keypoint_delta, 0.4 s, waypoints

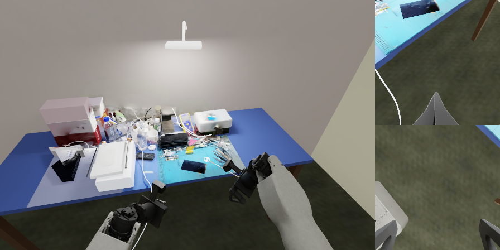R 195 655 448, -27 94 21, 61 0 79, 89. L -95 658 391, 41 65 64, 84 0 -54, 0. Base. Camera 807, 0 59 81, 100 1 0

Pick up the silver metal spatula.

R500500500500500500500500500 B520500500
